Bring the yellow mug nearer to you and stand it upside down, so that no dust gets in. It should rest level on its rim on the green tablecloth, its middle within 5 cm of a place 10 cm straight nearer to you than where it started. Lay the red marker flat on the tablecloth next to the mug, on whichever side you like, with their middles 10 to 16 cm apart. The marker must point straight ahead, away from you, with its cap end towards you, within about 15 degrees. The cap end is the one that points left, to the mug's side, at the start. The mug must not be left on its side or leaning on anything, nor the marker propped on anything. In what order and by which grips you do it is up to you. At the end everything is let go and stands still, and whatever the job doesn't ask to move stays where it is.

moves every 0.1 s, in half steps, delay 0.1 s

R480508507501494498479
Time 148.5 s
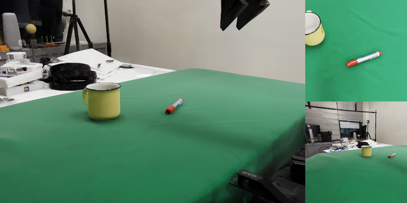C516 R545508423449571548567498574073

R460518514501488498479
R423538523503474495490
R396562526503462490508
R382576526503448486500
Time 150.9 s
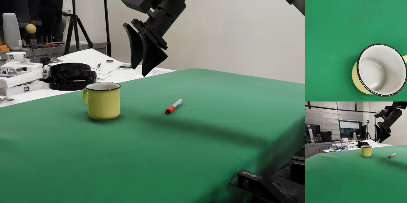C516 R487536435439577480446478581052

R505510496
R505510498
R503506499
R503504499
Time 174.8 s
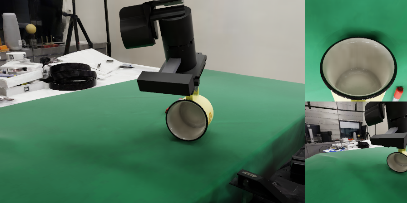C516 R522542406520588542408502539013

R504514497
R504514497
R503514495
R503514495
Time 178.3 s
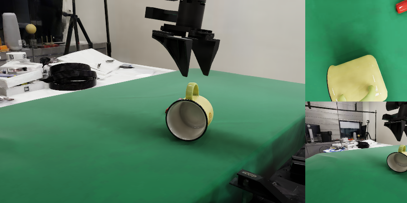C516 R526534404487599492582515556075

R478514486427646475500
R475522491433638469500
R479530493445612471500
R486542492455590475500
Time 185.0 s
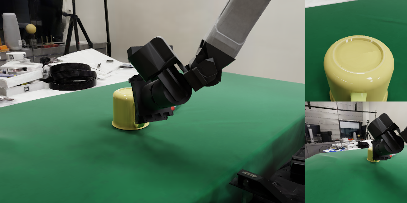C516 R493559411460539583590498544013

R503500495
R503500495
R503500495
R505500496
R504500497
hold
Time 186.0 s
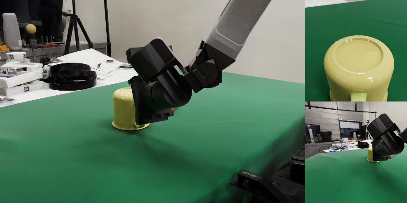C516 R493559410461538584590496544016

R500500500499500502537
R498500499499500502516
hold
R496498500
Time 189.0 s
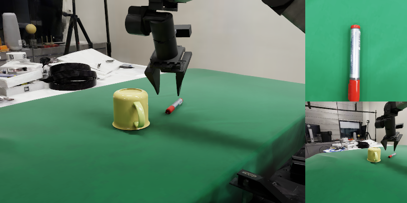C516 R515553437518589541594496466056

R501496503
R503498504
R503500502
R503500504
hold
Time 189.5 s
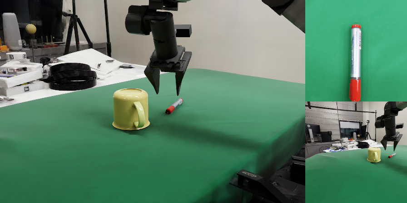C516 R514552438518590541594497466056

hold
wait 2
R509508528500502500500
R517516555
R519518556
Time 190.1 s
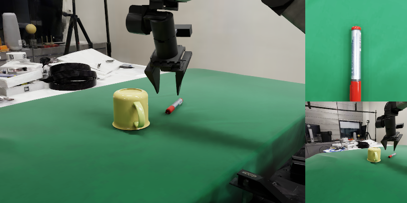C516 R515552440517590541594498465056

R521534556499500497500
R511540545
R504534534
R504536525
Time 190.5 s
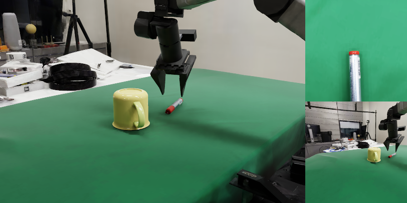C516 R519558450519590540592497461056

R503532523
R503530520
R507534513
R506532506496496495500
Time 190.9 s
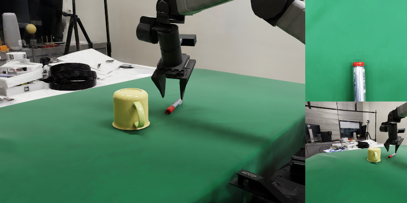C516 R519560454518589541592499462056

R506532501496496495500
R504530500
R503526504
R505528503
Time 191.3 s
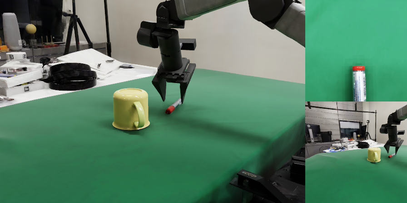C516 R519563455518589541592499462056

R509534500496496495500
R511534497496496495500
R510532494494496494500
R509528491494496494500
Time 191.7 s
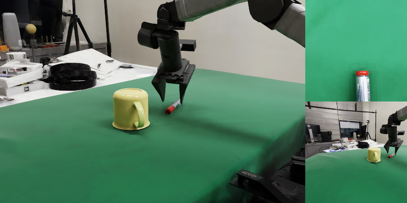C516 R519564457517589542592500462056

R509524491494496494500
R508520491496496495500
R508520491496496495500
R508518491496498495500
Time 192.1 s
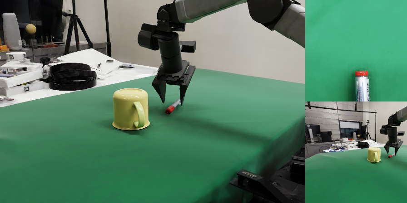C516 R520565456518589541593499462056

R504512493
R502508497
R502506497
hold
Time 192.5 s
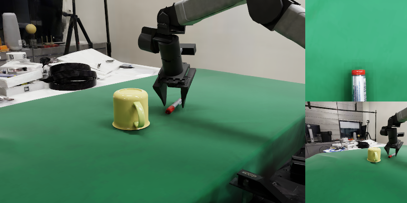C516 R520567456519590540593497463056

hold
hold
hold
R497500501500500500460
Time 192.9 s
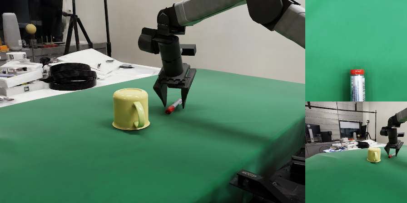C516 R521567455519590540593497463056

R497500501500500500460
R497498501500500500460
R496494503501500503481
R499494502502500501486
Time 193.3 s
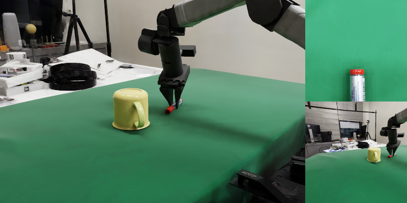C516 R520568455519590540593497463014

R499494502502500501486
R499494502502500501486
R498476499500494500490
R498458499502490501490
R492446493502474501490
R486436492503460504490
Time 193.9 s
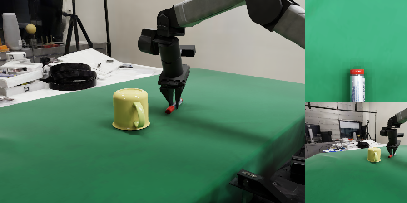C516 R521568455519590540594495465014

R485436487503450504490
R483438486503446506490
R481444480503442504490
R481450473501440503490
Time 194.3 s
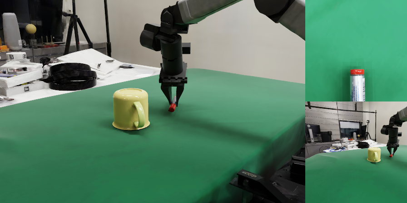C516 R519565455508590542599496489014

R478456469501438503490
R475456467503438504490
R475454467503438504490
R475452467504440505490
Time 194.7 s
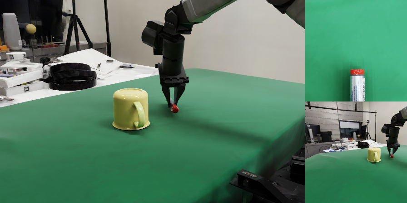C516 R517566452498591542599496514014

R474452469504440505490
R474452469503440506490
R474452472503438506490
R474454472503438506490
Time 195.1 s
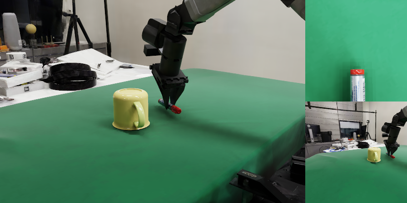C516 R514566449486591538591496541014

R475460475505438507490
R475468475505438507490
R479476477503448506490
R483478481503460506490
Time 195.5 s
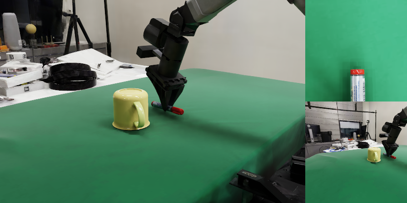C516 R512567446476592532576497564014

R483478486505472507490
R486480488505478507490
R489482487503486506490
R491486488502490505490
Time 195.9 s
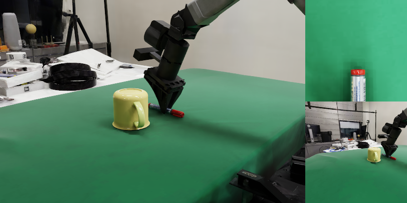C516 R510568446471591529568497574014

R492492489502494505490
R492494489503494504490
R492494489503496504490
R492494489
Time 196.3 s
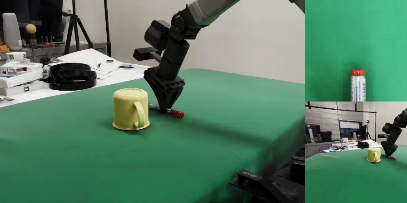C516 R510568446470591529566497575014

R492494489
R492494489
R492494489
R492494489
R492494489
R492494489
R492494489501496503533
R492494489501496503533
R492494486500496504529
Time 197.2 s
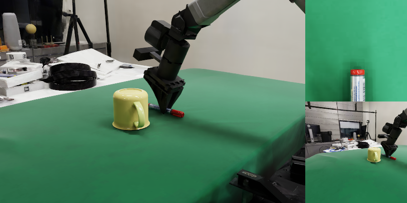C516 R510568446470591530566497575028

R493494487501496503508
R494494485
R496494486
R496494486
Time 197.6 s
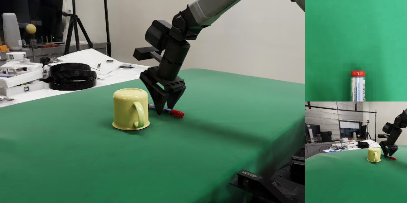C516 R509568446469590530566497575047

R507462479
R517428473
R526396478
R523370497507504508500
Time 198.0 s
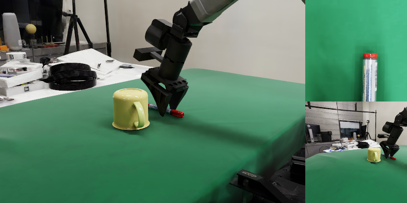C516 R512565439471592525563499578046

R524362502509506509500
R528370500508506507500
R518410508508506507500
R503440520509506508500
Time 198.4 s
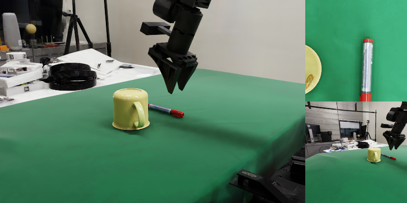C516 R517548435470592525563499578046

R495462525509506508500
R495468525508506507500
R498468524508506507500
R498468524508506507500
R496470523509506505500
R497472521507506504500
